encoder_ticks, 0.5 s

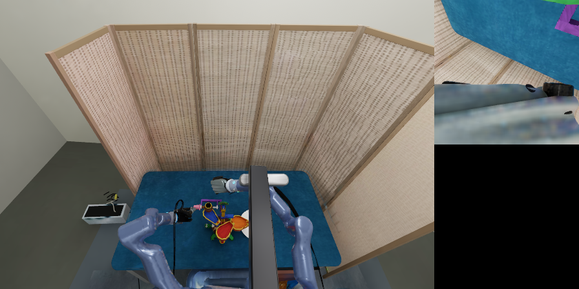R joints 92 -79 63 -40 118 56 73, 538 59 368, 58 -40 -71, -8 84 -54, 67, tips -37 71 135, -34 156 133, -28 83 92, -42 84 79, -72 97 93. L joints -91 -43 36 -101 116 31 -188, 418 229 280, 48 -86 15, 44 9 -90, 28, tips 17 82 123, 15 133 126, 15 85 84, 29 85 71, 58 99 87. Camera -56 73 1302, 70 4 -72, 5 -100 0
3093,1146,2763,1590,3396,2683,2883,67,-37,71,135,-34,156,133,-28,83,92,-42,84,79,-72,97,93,1015,1557,2459,899,3367,2400,-89,28,17,82,123,15,133,126,15,85,84,29,85,71,58,99,87

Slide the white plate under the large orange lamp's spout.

2947,1161,2760,1461,3383,2568,2943,74,-37,71,135,-34,156,133,-28,83,92,-42,84,79,-72,97,93,1062,1571,2468,904,3378,2433,-54,34,17,82,123,15,133,126,15,85,84,29,85,71,58,99,87
